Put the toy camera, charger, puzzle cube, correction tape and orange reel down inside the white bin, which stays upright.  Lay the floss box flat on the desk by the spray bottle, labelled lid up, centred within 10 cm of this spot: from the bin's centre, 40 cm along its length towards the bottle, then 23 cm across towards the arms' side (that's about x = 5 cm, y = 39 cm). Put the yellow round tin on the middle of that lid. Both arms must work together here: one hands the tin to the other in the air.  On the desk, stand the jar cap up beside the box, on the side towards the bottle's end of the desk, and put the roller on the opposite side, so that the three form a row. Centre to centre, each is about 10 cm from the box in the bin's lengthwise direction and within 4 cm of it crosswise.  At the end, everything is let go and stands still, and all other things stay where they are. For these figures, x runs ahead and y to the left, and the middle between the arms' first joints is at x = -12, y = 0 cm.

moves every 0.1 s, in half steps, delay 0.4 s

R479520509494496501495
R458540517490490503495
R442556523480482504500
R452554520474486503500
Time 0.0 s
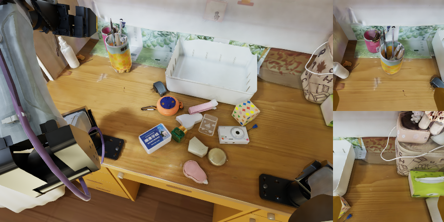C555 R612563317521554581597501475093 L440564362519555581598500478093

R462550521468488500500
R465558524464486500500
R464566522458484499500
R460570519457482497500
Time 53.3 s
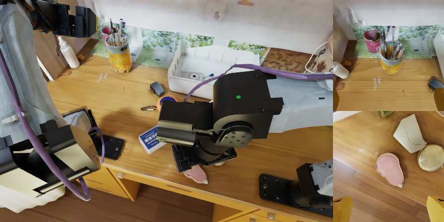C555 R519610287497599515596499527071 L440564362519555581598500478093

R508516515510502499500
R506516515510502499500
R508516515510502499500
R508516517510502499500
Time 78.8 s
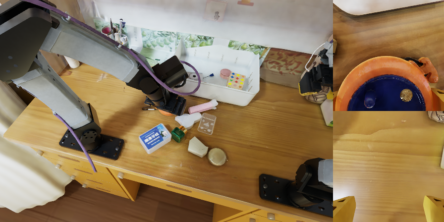C555 R608603334503598520599501484065 L502636346528591531589488455078

L502384502502500500490
L509342505507500493490
L510326513517496490490
L500332516523490491490
L500352534530484494490
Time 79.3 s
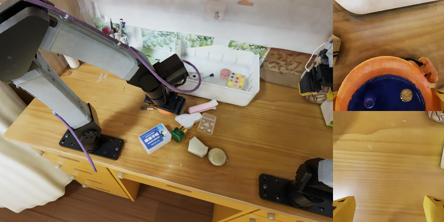C555 R608603334503598520599501484065 L501633346526592529589489455078

L510360551532482494490
L520392568529480492490
L529422577525482493490
L530454581520484498490
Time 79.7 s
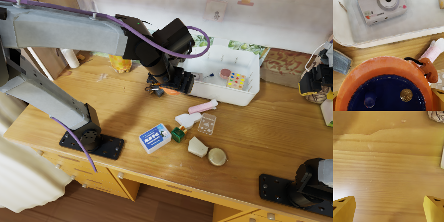C555 R608603334503598520599501484065 L506609350533587537588485455078

L526462565518488496490
L539452570519490490490
L549448577519492488490
L559448592518490486490
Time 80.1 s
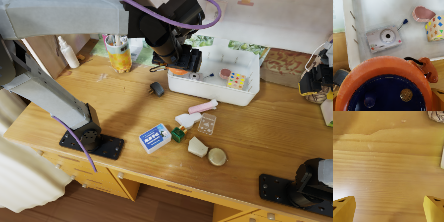C555 R608603334503598520599501484065 L510596359532582548591488460078

L549452577517492488490
L549454573515494488490
L551452576511494491490
L559454588509494491490
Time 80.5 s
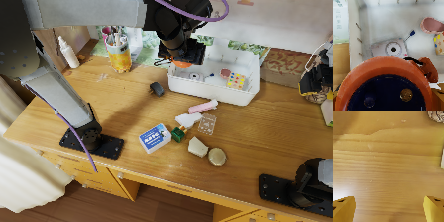C555 R608603334503598520599501484065 L514597368528581551593491465078

L548458569507496491490
L541478558499496494490
L541494556494498497490
L546506565490496499490
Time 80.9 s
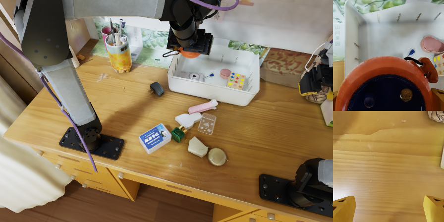C555 R608603334503598520599501484065 L521596380526580554594491468078

L532506547492498499490
L524522529486498502490
L518534520482500502490
L525546525480498502490
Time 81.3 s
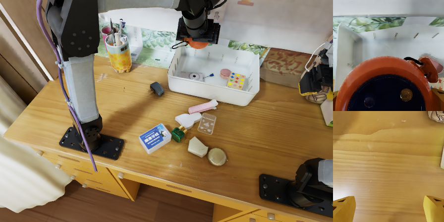C555 R608603334503598520599501484065 L528597391525581554595489472078

L516538518484498502490
L511544509484496502490
L510546503484496500490
L515556506484496498490
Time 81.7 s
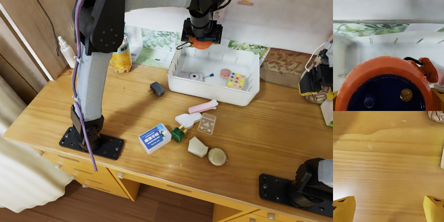C555 R608603334503598520599501484065 L532604398523585548596489474078

L511544509488494497490
L511544507493494495490
L515534506499496492490
L517536506501496490490
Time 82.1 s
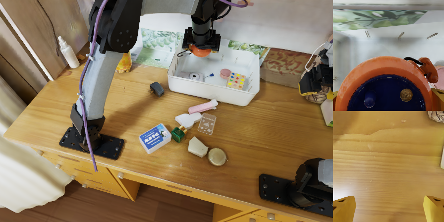C555 R608603334503598520599501484065 L533616400519590540596491475078

L515544504501496492490
L513542505501496494490
L513532507501496494490
L513522509501496492490
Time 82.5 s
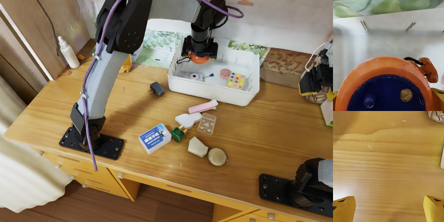C555 R608603334503598520599501484065 L533625400517592535597491476078

L513516507503496492490
L511516505501496494490
L508518503501496494490
L509516505501496494490
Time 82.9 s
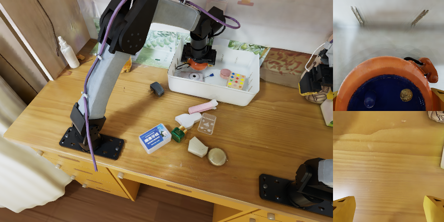C555 R608603334503598520599501484065 L533632400517592534597491476078

L508516503502496496490
L509510505502494496490
L508508503502496496490
L506508501
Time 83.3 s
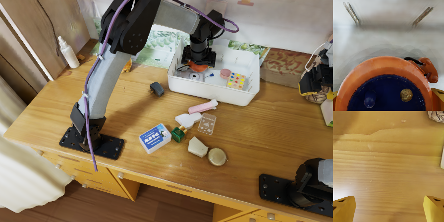C555 R608603334503598520599501484065 L533635400518592535597490476078

L504506500
L504508500
L502506500
L502506498
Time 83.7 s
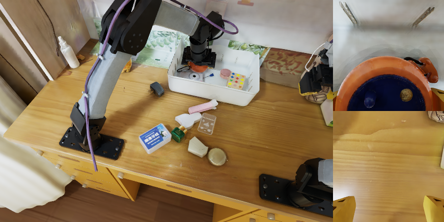C555 R608603334503598520599501484065 L534635401519592535596489476078

L502508498
L502508498
L502506498
L502506498
L502506498
L502506498
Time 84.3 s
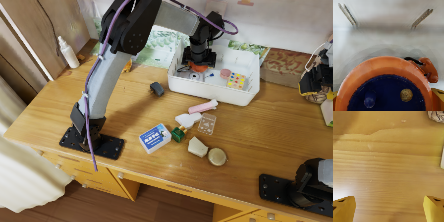C555 R608603334503598520599501484065 L534635401519591536596489476078

L502506498
L502506498
L502506498
L502506498
L502506498
L502506498
L502506498
